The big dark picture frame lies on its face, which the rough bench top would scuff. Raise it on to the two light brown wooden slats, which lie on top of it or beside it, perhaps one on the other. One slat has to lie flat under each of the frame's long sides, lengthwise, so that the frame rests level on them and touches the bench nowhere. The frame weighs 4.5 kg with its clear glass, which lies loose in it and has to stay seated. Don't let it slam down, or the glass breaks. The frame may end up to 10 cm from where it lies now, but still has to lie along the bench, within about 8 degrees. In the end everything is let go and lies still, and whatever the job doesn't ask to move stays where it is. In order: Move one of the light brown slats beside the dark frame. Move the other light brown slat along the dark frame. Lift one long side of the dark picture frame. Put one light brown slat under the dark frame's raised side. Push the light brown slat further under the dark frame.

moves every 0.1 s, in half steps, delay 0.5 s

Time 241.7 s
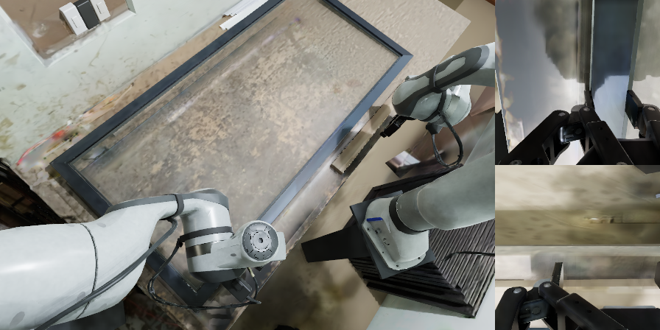C568 R653715376500600500434500425088e638553320 L518713266497600502425497566036e424582240

hold
hold
hold
L500496500
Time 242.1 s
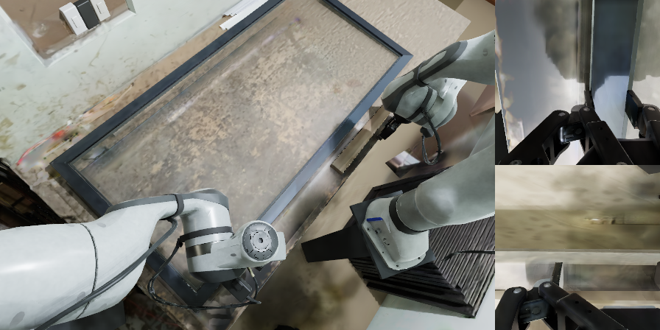C568 R653718377500600500434500425088e636556326 L518713266497600502425497566036e424582240

L500494500
L500484500498500499490
L500474500496500499490
L500464500494500500490
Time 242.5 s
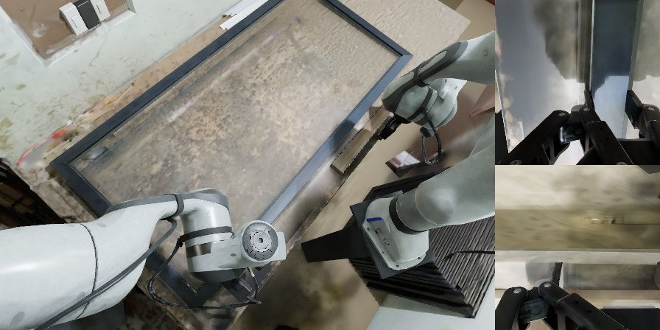C568 R653719377500600500434500425088e636556326 L518713266497600502425497566036e423581240

L502456501
L504454501496500500490
L504456501496500499490
L504468501
L504474501
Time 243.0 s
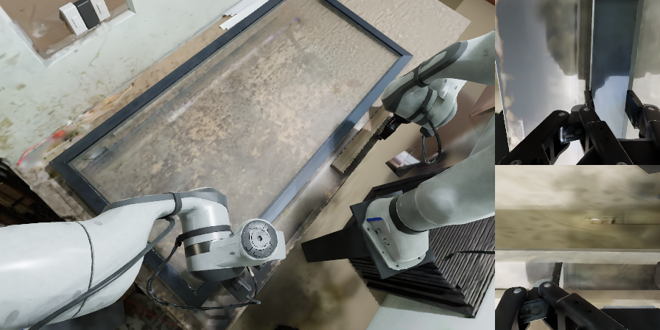C568 R653719377500600500434500425088e636556326 L517711266498600500425498566036e422580240

L506482502
L506482502
L506482502
L506482500
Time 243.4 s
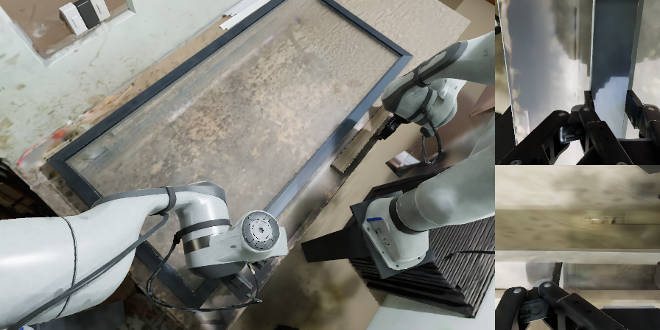C568 R653719377500600500434500425088e636556326 L517705266498600498425500566036e420578240

L506484502
L506484502
L504484500498500499490
L504484500
L504480501497500497490
L504482501
L504482500
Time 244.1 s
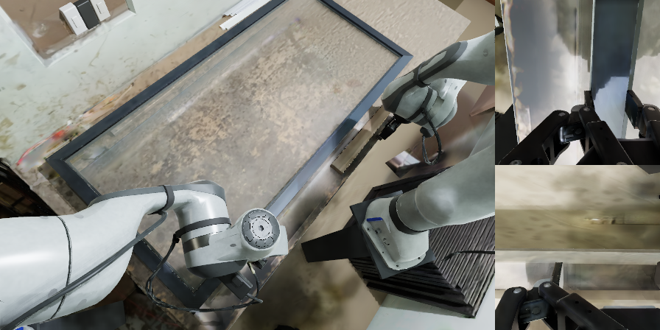C568 R653719377500600500434500425088e636556326 L517704266498600497425500566036e420577240

L504484500
L504482500
L504482500499500497490
L504482500
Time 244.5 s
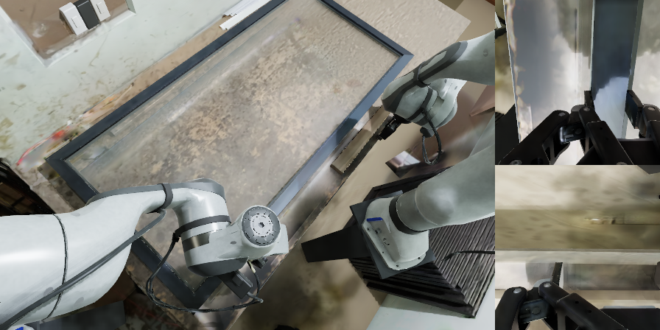C568 R653719377500600500434500425088e636556326 L517702266498600496425502566036e419577241

L504482500
L504482500500500496490
L504482500
L504486500
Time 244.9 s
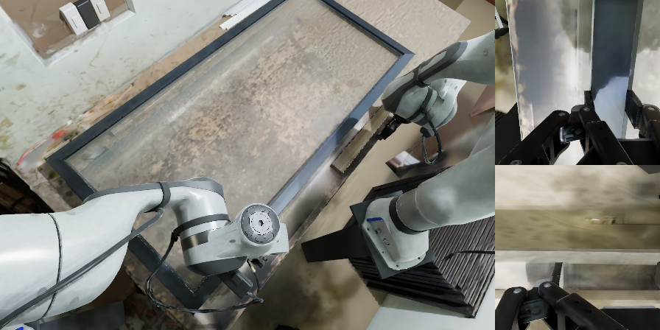C568 R653719377500600500434500425088e636556326 L517701266499600496425502566036e418576241

L504490500
L504492500
L504492500
L504492500
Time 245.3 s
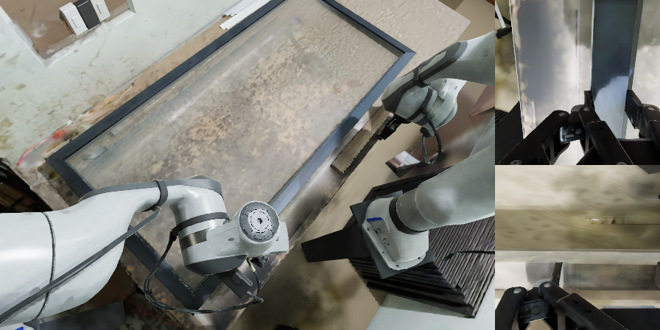C568 R653719377500600500434500425088e636556326 L517699266500600495425503566036e417575240

L503494499
hold
hold
hold
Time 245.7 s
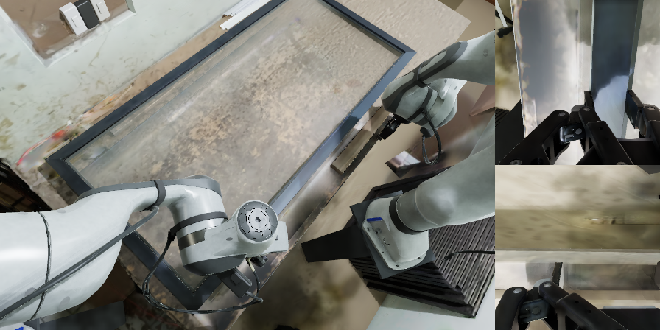C568 R653719377500600500434500425088e636556326 L517699266500600495425504566036e417575240

R490498509503500503500
R480498518506500507500
R474498524507500509500
R474500522505500508500
R472500524506500507500
R472500524508500507500
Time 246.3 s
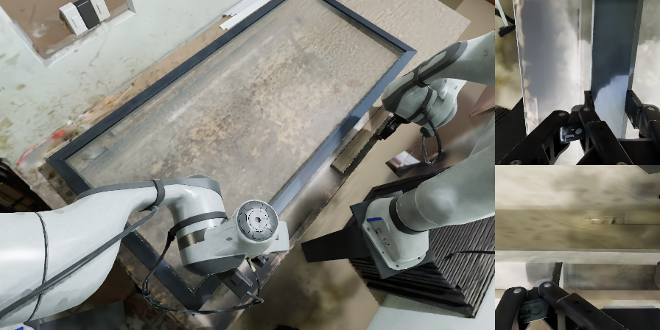C568 R652718377500600501434500425088e636556327 L518698266501600495425504566036e417574240

R472500524508500507500
R474500522507500509500
R474498524507500509500
R474498524507500509500
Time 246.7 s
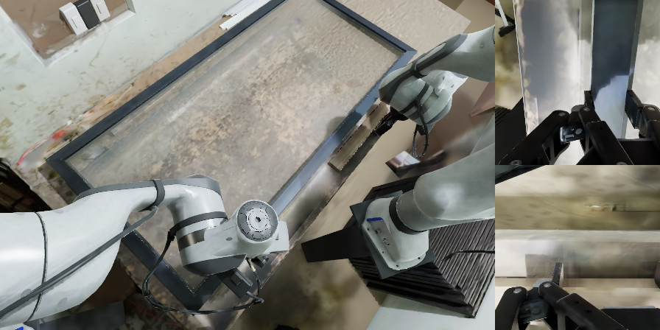C568 R647718382494600505434500425088e637556328 L518698266501600495425504566036e417574240

R474500522506500507500
R474500522506500507500
R485500511
R496498505
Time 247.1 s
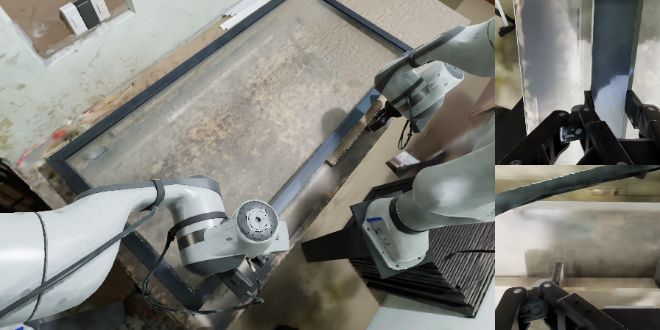C568 R642718387489599510434500425088e638557330 L518698266501600495425504566036e417574240

hold
hold
R508492495 L500504500
R519486488 L500506500
